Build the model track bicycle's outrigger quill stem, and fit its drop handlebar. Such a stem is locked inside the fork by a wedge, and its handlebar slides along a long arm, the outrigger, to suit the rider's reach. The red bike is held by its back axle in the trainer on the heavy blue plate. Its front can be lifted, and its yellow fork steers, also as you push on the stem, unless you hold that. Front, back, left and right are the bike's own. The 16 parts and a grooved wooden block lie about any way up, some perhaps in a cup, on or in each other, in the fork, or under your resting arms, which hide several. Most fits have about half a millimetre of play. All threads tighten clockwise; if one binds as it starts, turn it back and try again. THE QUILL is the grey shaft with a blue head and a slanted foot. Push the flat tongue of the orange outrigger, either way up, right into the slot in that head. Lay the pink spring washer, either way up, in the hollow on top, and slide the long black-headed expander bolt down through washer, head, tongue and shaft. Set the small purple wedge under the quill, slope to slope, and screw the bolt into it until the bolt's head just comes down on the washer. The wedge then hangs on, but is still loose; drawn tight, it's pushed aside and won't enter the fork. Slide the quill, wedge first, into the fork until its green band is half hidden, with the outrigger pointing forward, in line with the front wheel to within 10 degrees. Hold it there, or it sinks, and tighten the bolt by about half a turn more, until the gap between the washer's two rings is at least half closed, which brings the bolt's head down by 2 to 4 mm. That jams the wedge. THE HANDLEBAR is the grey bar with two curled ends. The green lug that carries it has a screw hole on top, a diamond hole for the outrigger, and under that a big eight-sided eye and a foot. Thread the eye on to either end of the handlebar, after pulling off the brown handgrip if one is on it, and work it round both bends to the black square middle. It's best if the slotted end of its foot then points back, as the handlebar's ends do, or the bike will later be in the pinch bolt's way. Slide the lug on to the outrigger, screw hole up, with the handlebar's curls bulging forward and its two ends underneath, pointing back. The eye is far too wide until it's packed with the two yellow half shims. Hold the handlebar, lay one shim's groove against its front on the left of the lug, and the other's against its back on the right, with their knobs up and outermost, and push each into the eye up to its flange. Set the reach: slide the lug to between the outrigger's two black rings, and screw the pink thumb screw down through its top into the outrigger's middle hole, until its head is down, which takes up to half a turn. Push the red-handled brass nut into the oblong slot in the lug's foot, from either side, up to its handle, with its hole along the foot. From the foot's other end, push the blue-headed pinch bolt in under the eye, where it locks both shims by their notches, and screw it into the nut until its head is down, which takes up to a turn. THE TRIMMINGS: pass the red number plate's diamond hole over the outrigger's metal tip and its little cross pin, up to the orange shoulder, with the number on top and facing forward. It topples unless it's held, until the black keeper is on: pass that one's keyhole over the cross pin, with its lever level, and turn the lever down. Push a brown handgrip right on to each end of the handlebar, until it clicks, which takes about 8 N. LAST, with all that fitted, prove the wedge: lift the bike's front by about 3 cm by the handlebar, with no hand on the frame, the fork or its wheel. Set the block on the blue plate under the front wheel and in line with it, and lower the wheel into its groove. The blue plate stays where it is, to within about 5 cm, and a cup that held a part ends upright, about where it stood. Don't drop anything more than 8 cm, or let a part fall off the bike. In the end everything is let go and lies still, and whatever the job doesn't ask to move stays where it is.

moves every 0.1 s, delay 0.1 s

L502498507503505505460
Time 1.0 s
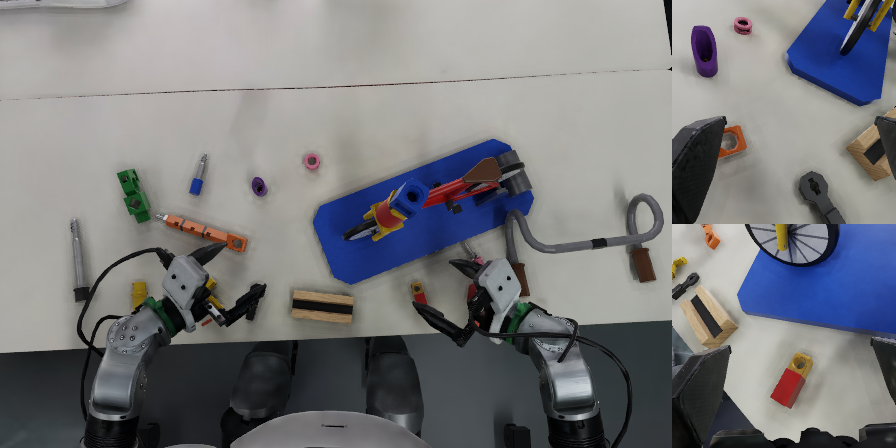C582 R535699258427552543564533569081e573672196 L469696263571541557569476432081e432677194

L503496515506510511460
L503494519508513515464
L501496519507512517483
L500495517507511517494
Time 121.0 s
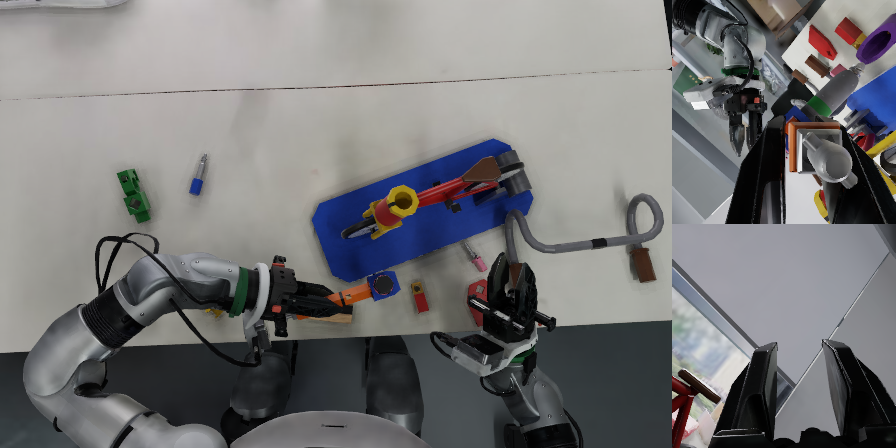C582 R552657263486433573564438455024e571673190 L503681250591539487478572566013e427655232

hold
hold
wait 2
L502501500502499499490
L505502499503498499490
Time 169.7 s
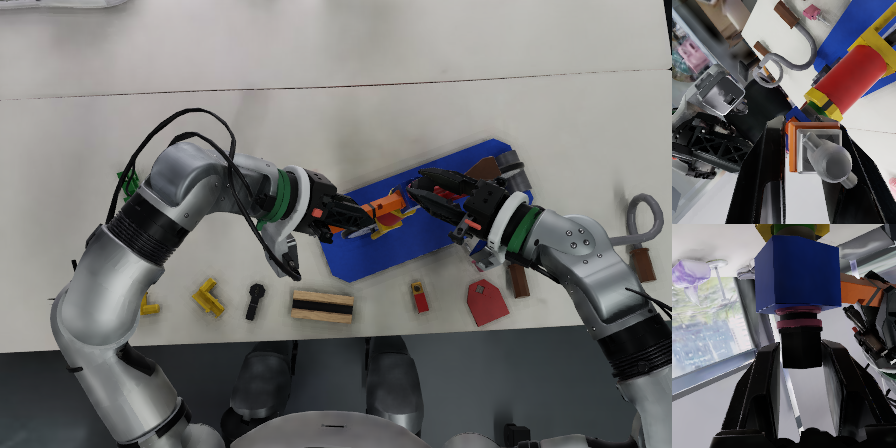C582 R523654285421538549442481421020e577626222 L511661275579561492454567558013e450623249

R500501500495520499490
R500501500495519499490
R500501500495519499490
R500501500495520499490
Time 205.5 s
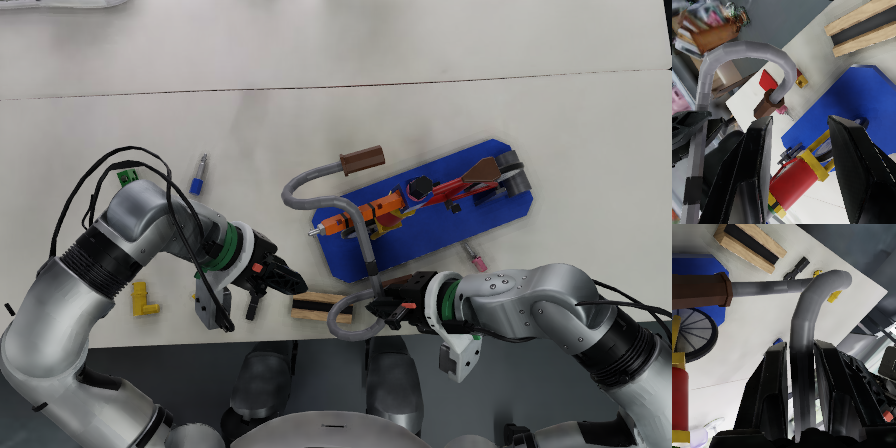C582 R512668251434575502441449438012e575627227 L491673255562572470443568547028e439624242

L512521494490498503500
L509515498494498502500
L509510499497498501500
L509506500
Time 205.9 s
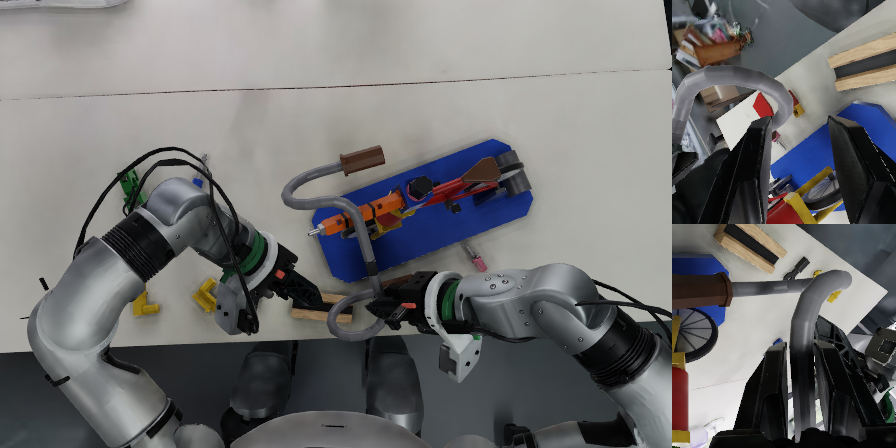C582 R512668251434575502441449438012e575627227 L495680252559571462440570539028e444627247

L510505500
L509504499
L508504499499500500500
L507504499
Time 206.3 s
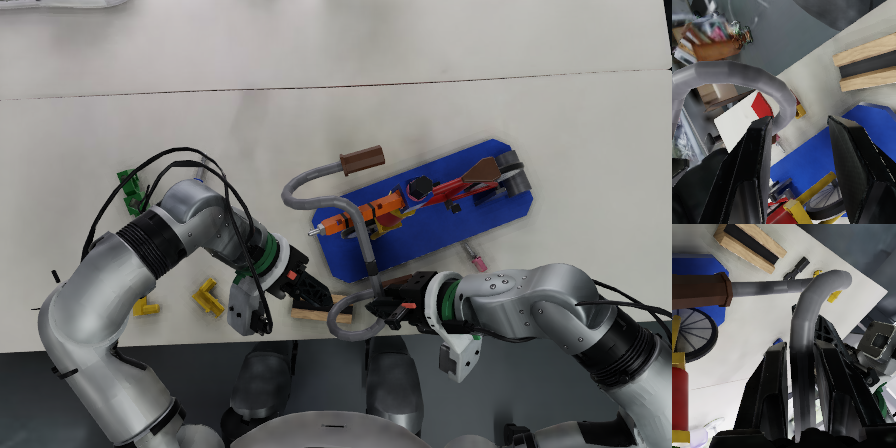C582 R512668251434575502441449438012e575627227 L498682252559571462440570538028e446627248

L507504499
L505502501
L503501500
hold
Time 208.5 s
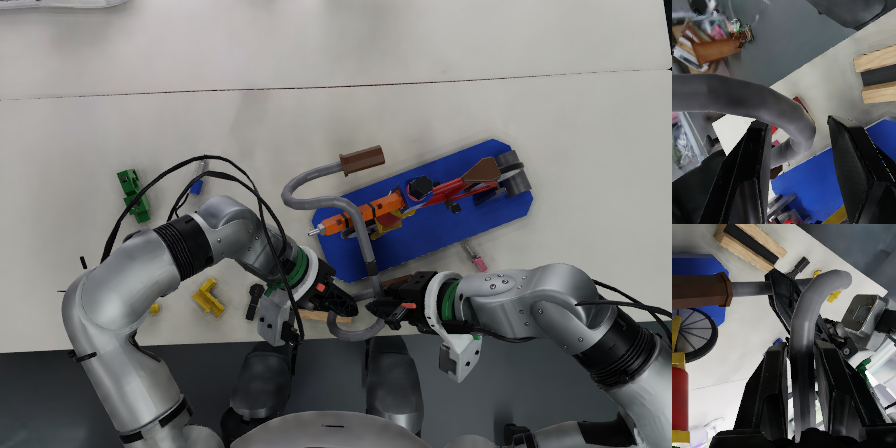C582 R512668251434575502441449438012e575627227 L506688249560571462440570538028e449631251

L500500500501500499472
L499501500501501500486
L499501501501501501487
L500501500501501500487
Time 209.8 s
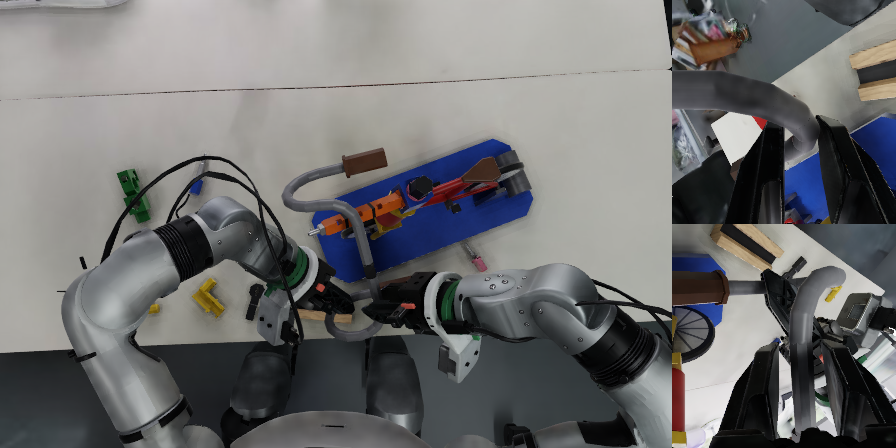C582 R511667251433574501441448438021e575627227 L506689249559572463440570540014e449631251

R502502501 L501498500
hold
hold
hold
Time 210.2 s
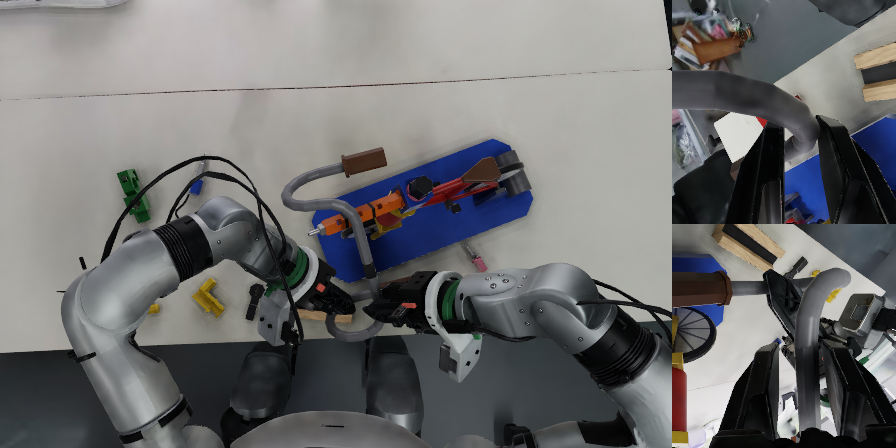C582 R512668251434575501441449437021e575627227 L506688249560571463441571539014e449631251

hold
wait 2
R504496500500500500519
R507492500500500500519
R516482499501500499510
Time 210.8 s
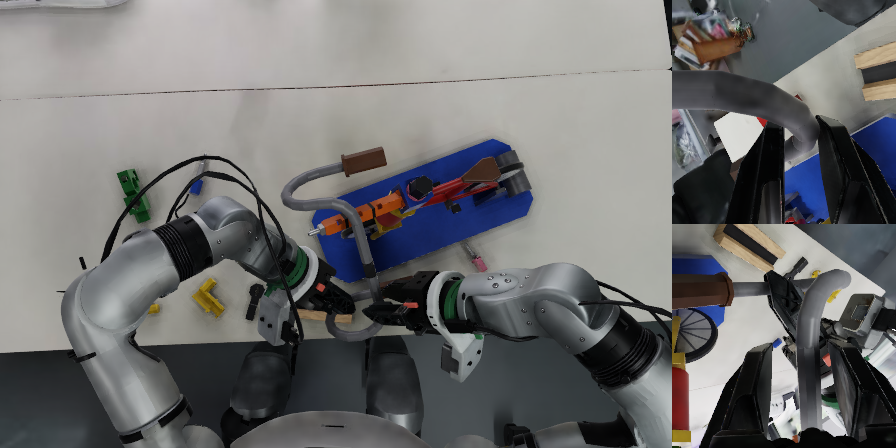C582 R513667251434575501441448438034e575627226 L506688249560571463441571539014e449631251

R522474499
R520479500495504503500
R515488501489508507500
R511495504486512510500
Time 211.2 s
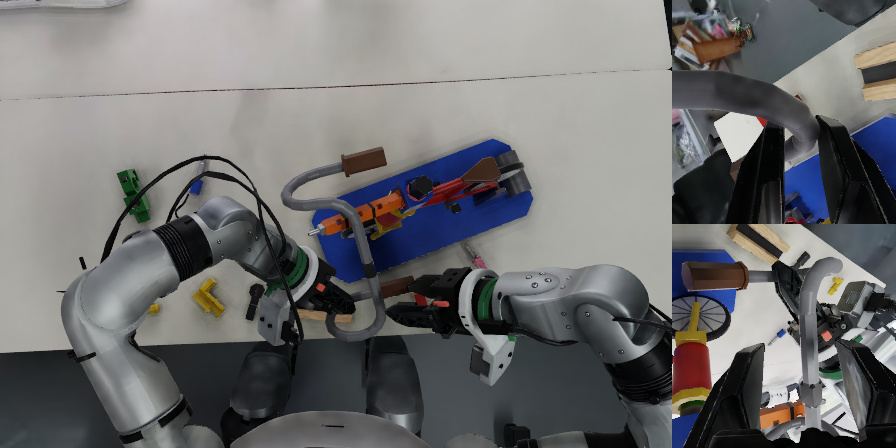C582 R520660252433574503439447441039e576625223 L506688249560571463441571539014e449631251

R509498506485514510500
R510498508487515510500
R512498510488517510500
R516497513491519509500
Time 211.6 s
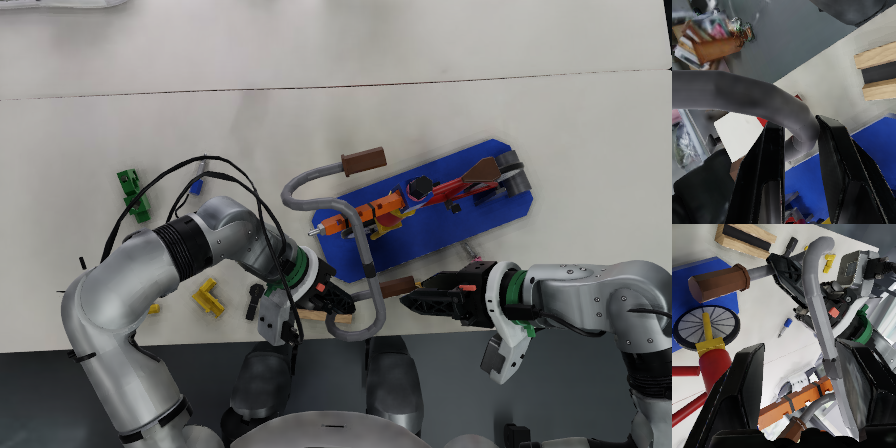C582 R524660254426567505437433461039e577627220 L506688249560571463441571539014e449631251

R517495514494520508500
R518491514498521506500
R518489513500521504500
R512494508497519504500
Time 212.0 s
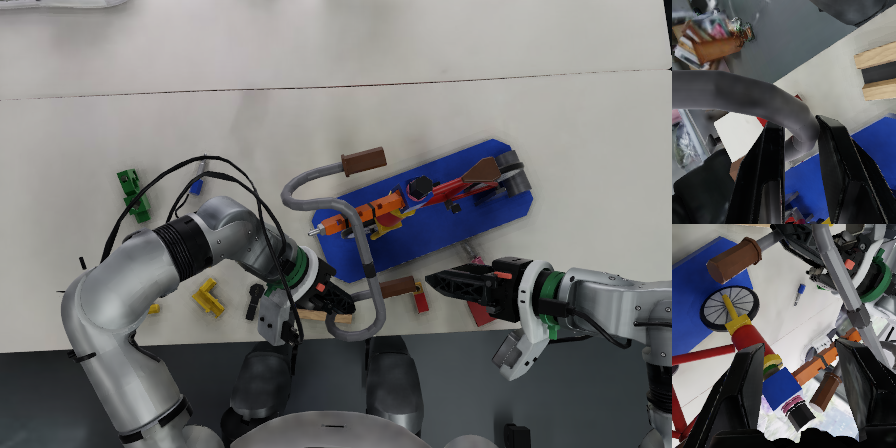C582 R531658259424562521435426481039e579628214 L506688249560571463441571539014e449631251

R504499502494517505500
R495508496488513508500
R490513494483510510500
R488517493481508511500
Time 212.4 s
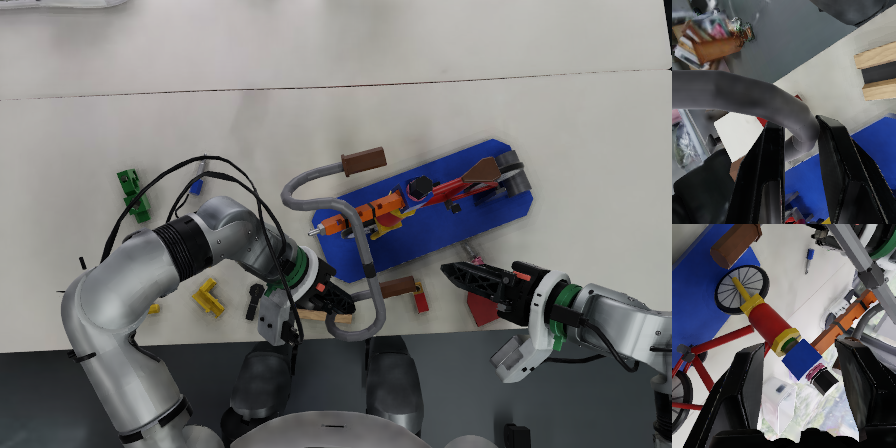C582 R534659260427560532437422501039e580629208 L506688249560571463441571539014e449631251

R489518493480507511500
R490518493480507511500
R491518494480508511500
R491518494481509510500
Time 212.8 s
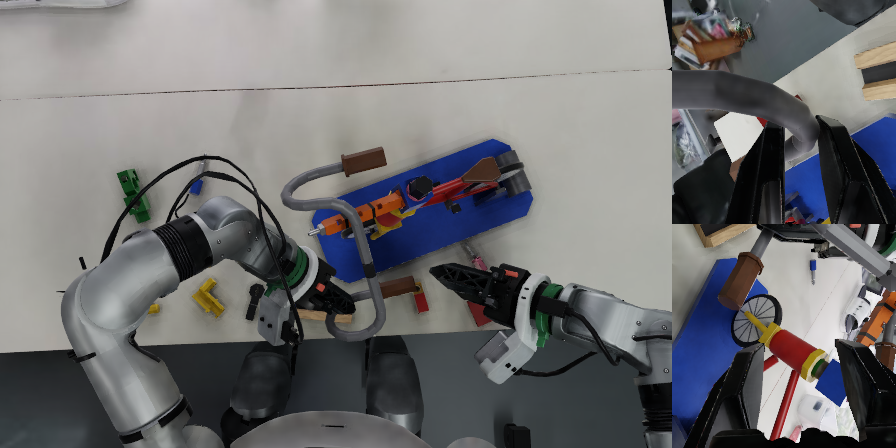C582 R532665259423558527448419526039e580629209 L506688249560571463441571539014e449631251

R492519494481510510500
R494520495481511509500
R494520495481512508500
R496518494483513505500
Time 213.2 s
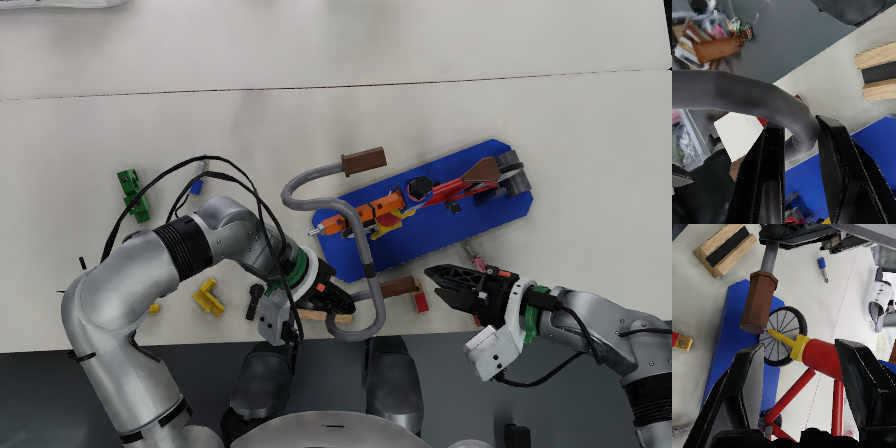C582 R530673257421556525461422549039e580630209 L506688249560571463441571539014e449631251

R496515494485512503500
R497512494487510502500
R496511495490507501500
R496509495492505500500
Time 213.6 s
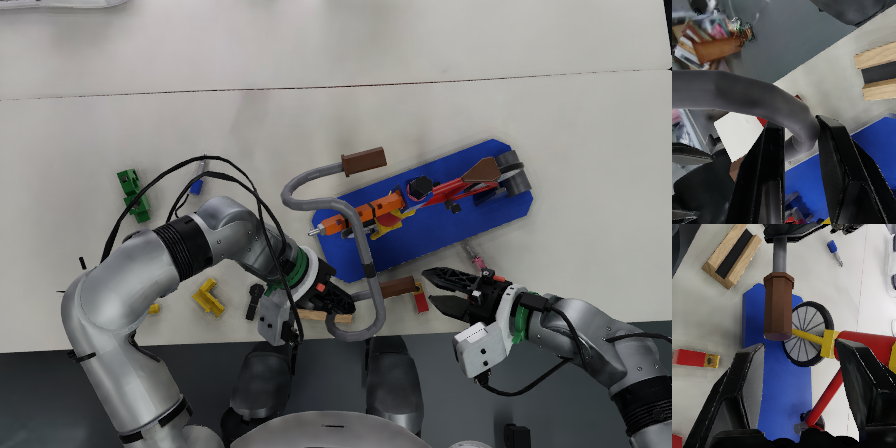C582 R530678256423558528471430566039e580631209 L506688249560571463441571539014e449631251

R495509495493504500500
R494509495494503500500
R494509495494503500500
R494507495495502500500
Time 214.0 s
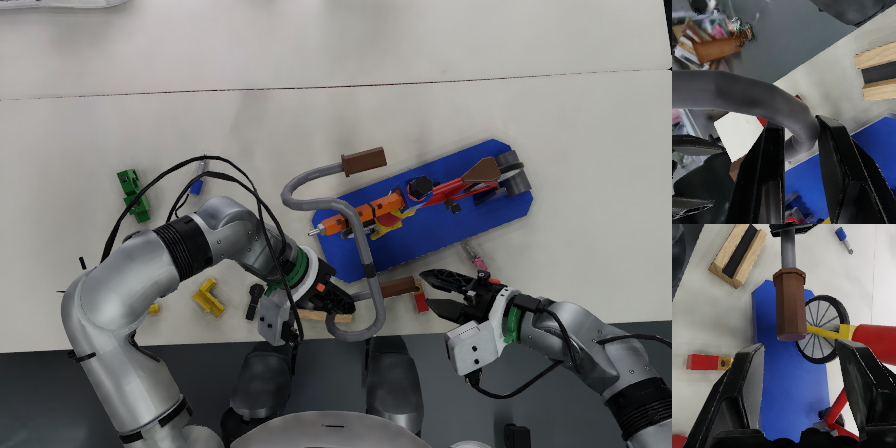C582 R530681256426561528473435571039e580631209 L506688249560571463441571539014e449631251

R495504496496501501500
R496502496497500501500
R496501496497500502500
R496501496
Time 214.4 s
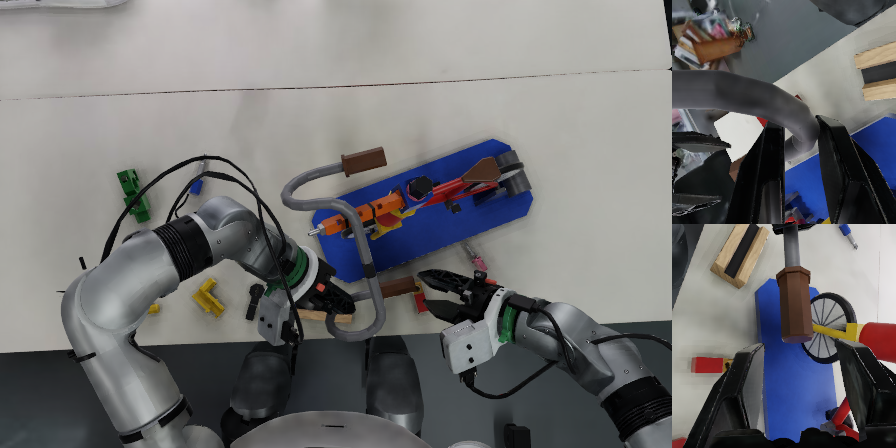C582 R529682256427562528474437573039e580631209 L506688249560571463441571539014e449631251

R496501495
R497501497
R498500498
hold
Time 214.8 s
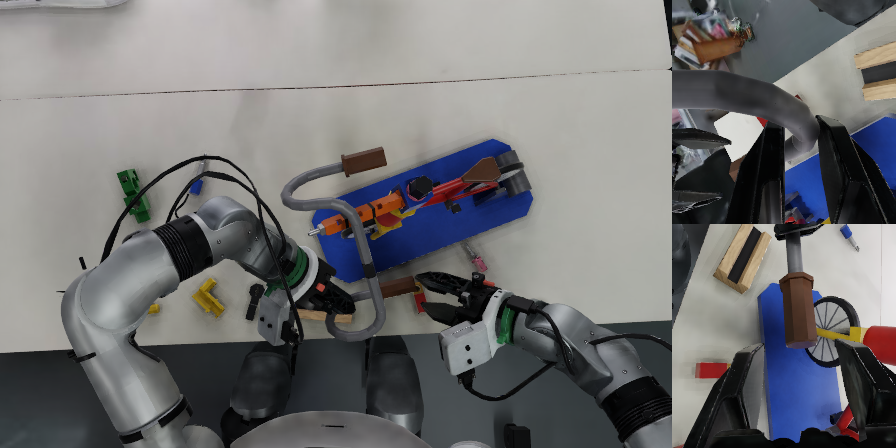C582 R528682255426562527475438574039e580631209 L506688249560571463441571539014e449631251

hold
hold
hold
R495505503503500500500
R490508505506499500500
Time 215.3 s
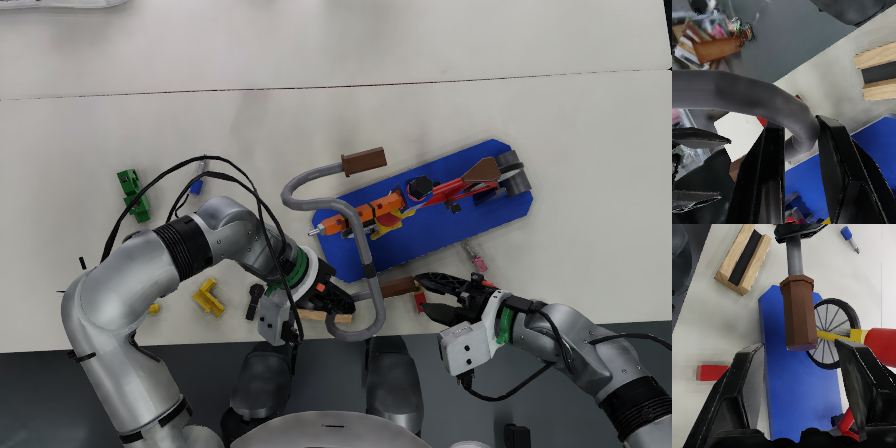C582 R528682255426561527476438574039e580631210 L506688249560571463441571539014e449631251

R488510505507499499500
R493506504505499499500
R495505503503500499500
R495505503
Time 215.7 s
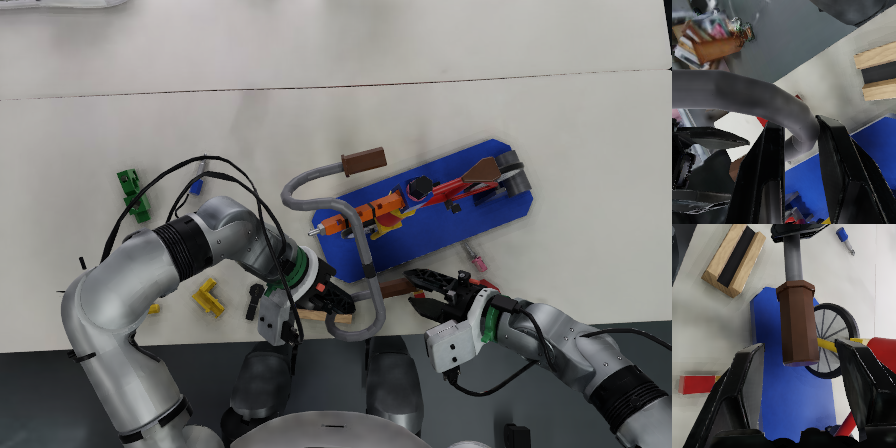C582 R524685256426560530475434571039e580632213 L506688249560571463441571539014e449631251

R493506503
R493505503502499499500
R496503501
R496504501
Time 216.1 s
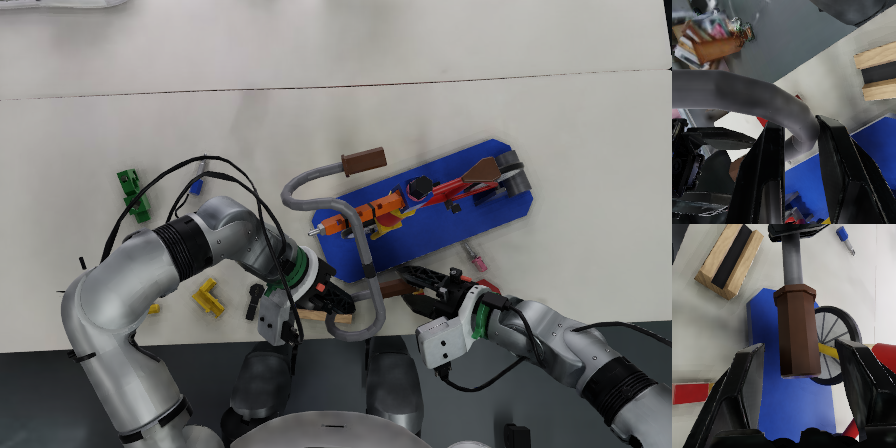C582 R522686257426560531475433570039e580633215 L506688249560571463441571539014e449631251

R495504502
R496504502
R498502501
hold
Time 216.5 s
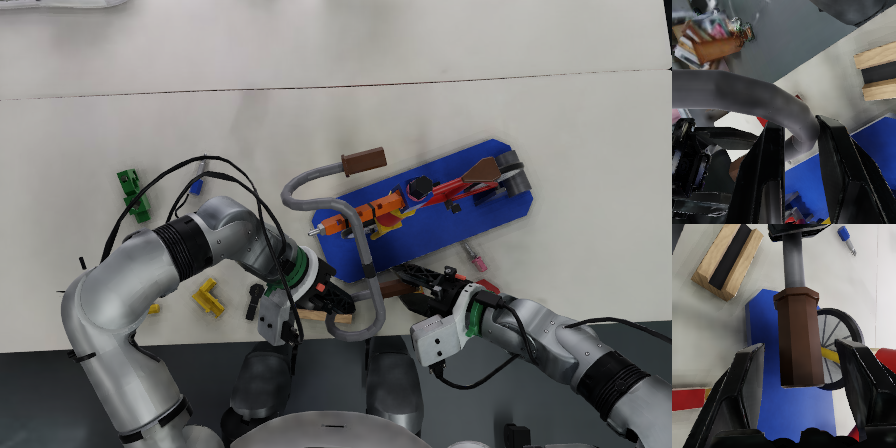C582 R521687258426560531475433570039e580633217 L506688249560571463441571539014e449631251

hold
hold
R499500499501499500461
R499500499501499500461
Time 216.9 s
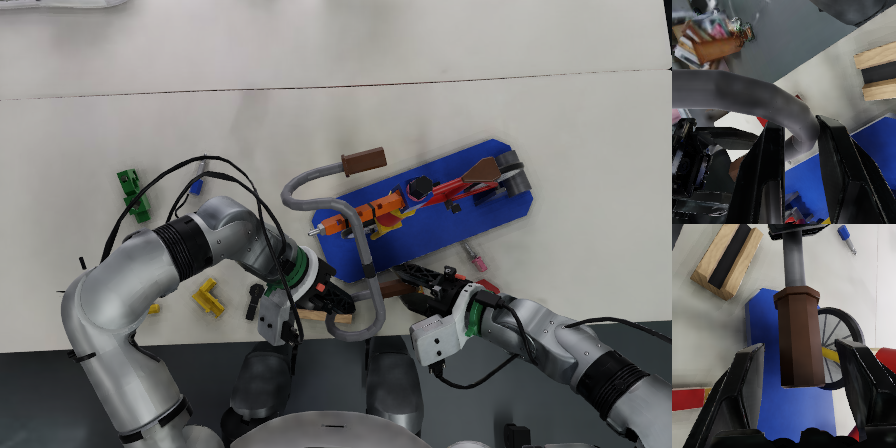C582 R521688258426560531475433569032e580633217 L506688249560571463441571539014e449631251

R500500500500499500476
R500500500500500500480
R500500500500500500480
R500499500500500500480
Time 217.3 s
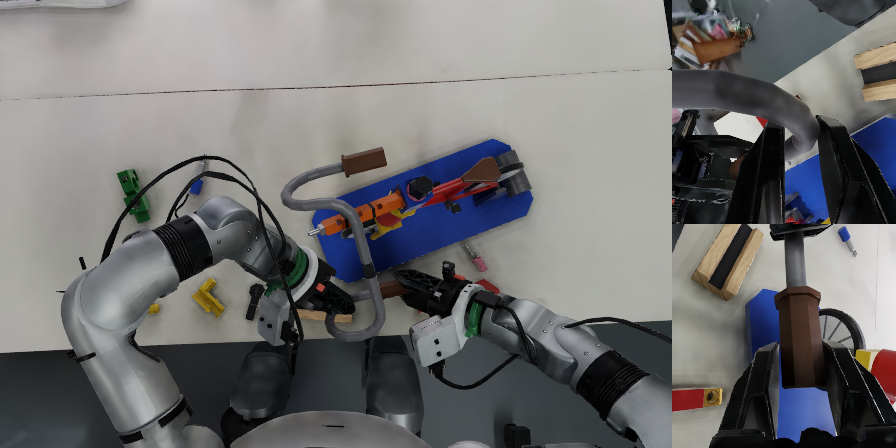C582 R521688258426560531474432569021e580633217 L506688249560571463441571539014e449631251

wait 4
R501500501 L500501499
R503500502
R504500503 L499501499499500501490
R506500504500502500490 L498502499
R506500504 L498502499
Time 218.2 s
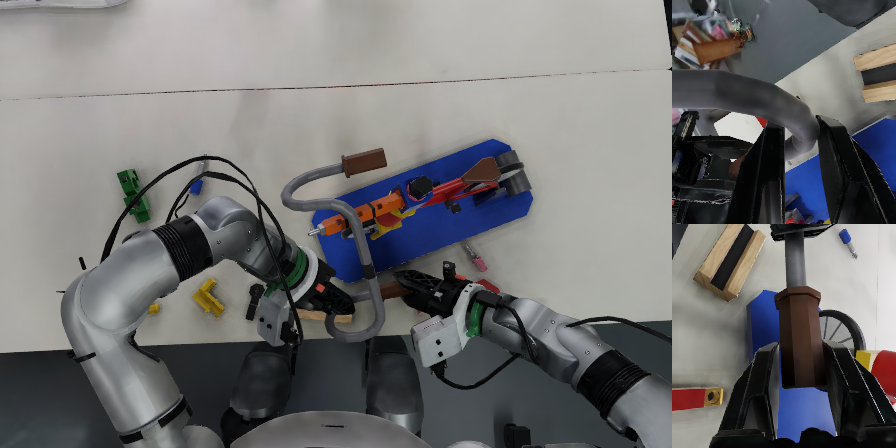C582 R521687258425559530474432569021e580633217 L506688249560571463441571539014e449631251

R506500503 L498502499
R507501503501502499490 L497503499
R508501504 L497503499500500502490
R508502505 L496504499
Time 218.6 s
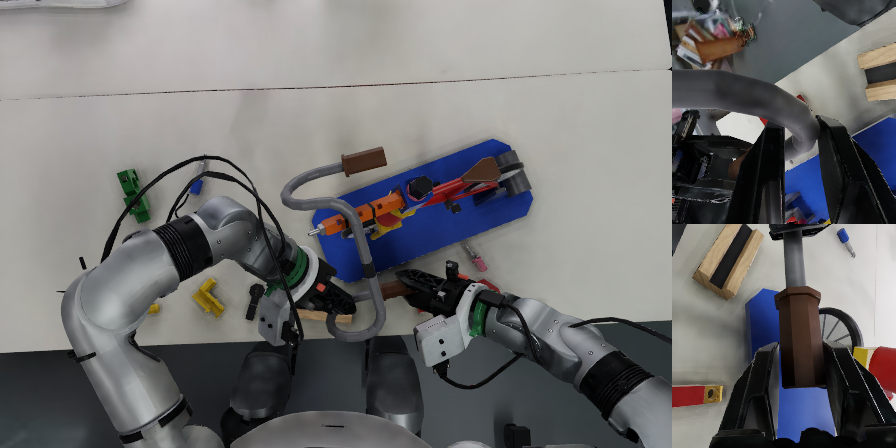C582 R522687258425559530475432569021e580633217 L506688249561570463442571538014e449631251

R509503505501502498490 L495505498500500503490
R510503506501503498490 L494505498500501503490
R511503506500503497490 L493505498499501504490
R510503506500504497490 L493505498499501504490
